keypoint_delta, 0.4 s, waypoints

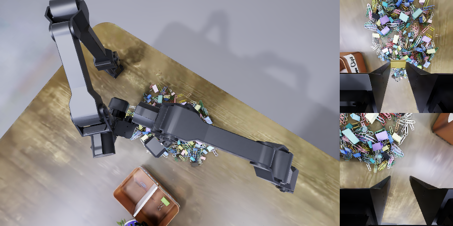R -198 674 79, -2 100 -4, -31 -4 -95, 42. L 7 628 63, -3 100 2, 72 1 69, 29. Camera 772, 0 98 20, 100 0 0

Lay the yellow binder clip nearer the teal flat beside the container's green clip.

R550510577481498505519502507 L483500371502502469486498527
